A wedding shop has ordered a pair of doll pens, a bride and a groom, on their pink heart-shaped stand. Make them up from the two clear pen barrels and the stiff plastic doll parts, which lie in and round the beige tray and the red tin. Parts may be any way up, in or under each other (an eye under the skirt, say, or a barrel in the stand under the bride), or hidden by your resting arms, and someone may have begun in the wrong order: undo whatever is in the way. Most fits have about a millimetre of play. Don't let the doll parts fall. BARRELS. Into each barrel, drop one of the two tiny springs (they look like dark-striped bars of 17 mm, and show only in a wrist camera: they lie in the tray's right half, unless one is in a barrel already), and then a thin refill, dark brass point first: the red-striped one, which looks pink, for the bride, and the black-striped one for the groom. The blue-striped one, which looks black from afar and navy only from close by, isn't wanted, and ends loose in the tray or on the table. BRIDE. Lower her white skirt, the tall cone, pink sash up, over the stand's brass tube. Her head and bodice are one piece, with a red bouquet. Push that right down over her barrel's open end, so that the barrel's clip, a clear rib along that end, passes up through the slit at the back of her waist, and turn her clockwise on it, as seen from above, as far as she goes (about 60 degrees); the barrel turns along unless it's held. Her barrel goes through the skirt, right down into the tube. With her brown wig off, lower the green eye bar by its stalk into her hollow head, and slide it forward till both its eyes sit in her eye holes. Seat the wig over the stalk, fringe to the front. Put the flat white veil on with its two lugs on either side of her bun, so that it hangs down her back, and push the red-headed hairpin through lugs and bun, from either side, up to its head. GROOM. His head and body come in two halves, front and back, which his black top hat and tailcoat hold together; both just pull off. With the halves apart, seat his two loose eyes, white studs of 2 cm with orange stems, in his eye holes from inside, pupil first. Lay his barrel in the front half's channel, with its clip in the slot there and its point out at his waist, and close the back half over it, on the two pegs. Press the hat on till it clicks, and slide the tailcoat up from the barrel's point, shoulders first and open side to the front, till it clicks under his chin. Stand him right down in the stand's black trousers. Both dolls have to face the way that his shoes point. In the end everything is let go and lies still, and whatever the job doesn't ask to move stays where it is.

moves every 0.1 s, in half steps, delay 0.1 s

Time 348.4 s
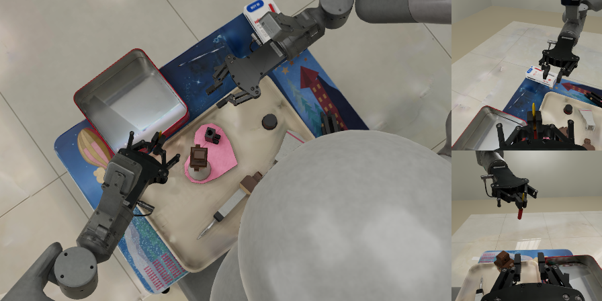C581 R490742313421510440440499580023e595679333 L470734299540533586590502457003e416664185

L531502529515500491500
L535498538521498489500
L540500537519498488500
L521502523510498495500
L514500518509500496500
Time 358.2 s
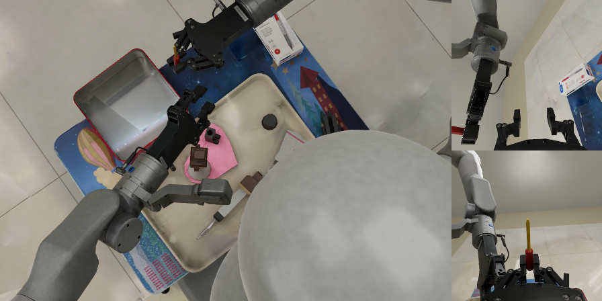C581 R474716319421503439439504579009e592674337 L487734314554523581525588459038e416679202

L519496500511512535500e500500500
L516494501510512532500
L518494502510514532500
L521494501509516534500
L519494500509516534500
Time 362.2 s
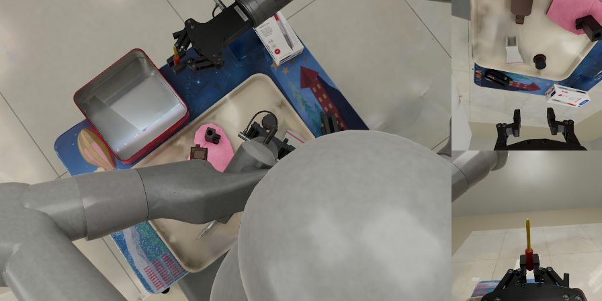C581 R474716319421503439439504579009e592674337 L520767302523590536417499556038e435677257

L512548484e513538487
L513560487e518548483
L517568477
L512548484
L510538488
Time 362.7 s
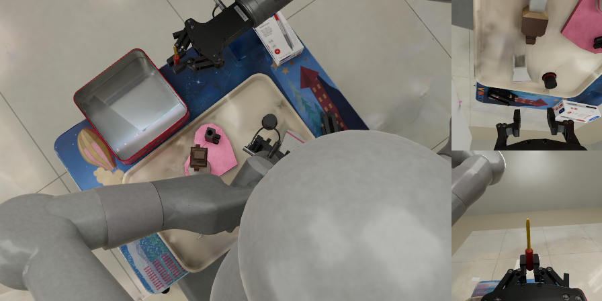C581 R474716319421503439439504579009e592674337 L522781299523591535417500556038e439686255

L508536491
L509534489e512528484
L510528492e511528483
L509524494
L507518497
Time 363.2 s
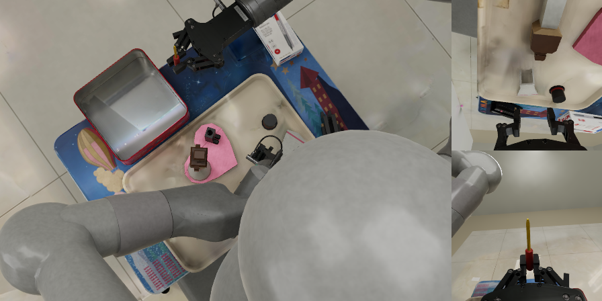C581 R474716319421503439439504579009e592674337 L524789296523591535417500556038e442692253

L507514497
L505512496
L505512496
L505512496e505516484
L507512497e503518483
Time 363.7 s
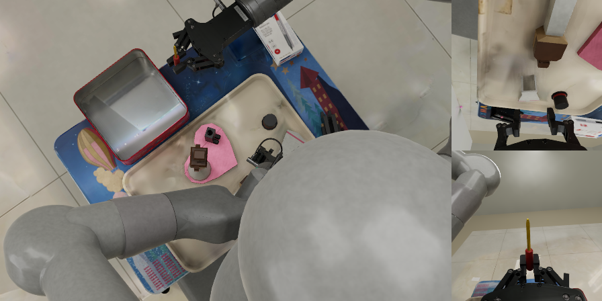C581 R474716319421503439439504579009e592674337 L524793296523591535417500556038e443694252

L504508498
hold
hold
hold
hold
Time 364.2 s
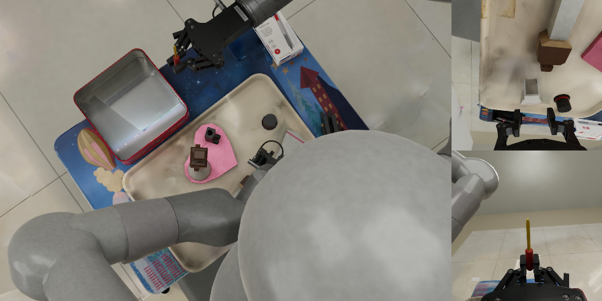C581 R474716319421503439439504579009e592674337 L525794295524591535417500556038e444696250

hold
hold
hold
L502514504
L503528507
L505534503
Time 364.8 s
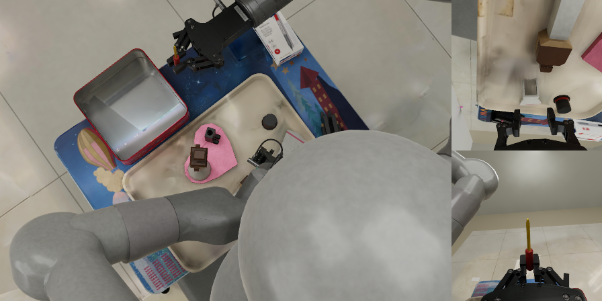C581 R474716319421503439439504579009e592674337 L525796296524591535417500556038e445697250

L504530500
L504522500
L504518500e510518488
L504516500e508518484
L503514499
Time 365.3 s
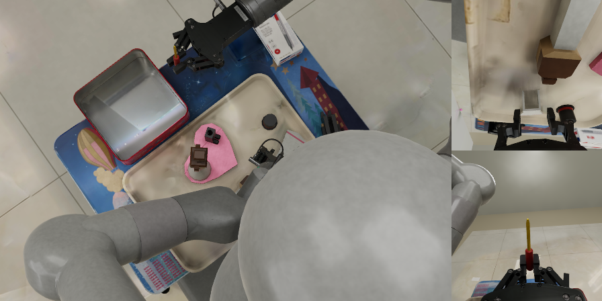C581 R474716319421503439439504579009e592674337 L526802297524591535417500556038e448700249

L502512501
L503510502
L504506500
L503506499e503512488
L504506498e504512486
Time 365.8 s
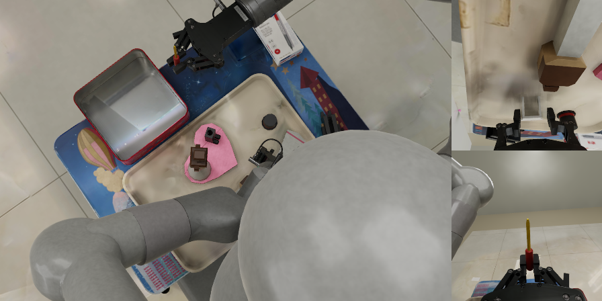C581 R474716319421503439439504579009e592674337 L526804298524591535417500556038e449701248

L502506497498500499495
L500502500500502500495
L499500502500500500490
L500500500500500500490
L500500500500500500490e502508489
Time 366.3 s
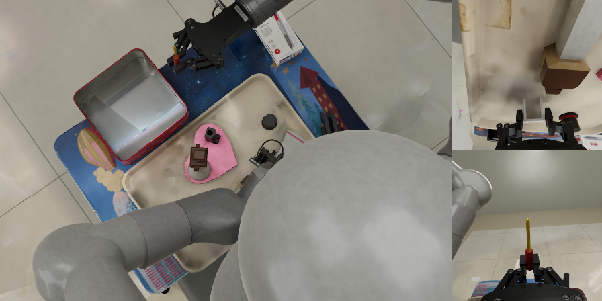C581 R474716319421503439439504579009e592674337 L526805297524591535417501556029e450703246

L500500500500500500490e502508489
L501500498500500500490
L500500500500500500495
L500500500500500500495
L500500500500500500495
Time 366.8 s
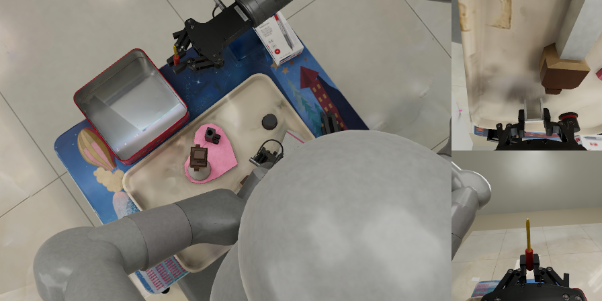C581 R474716319421503439439504579009e592674337 L526805297524591535417501556026e450703245

L498470499498498499505
L495440497497494498500
L494450506
L487452501494486491500
L476440492488476485500
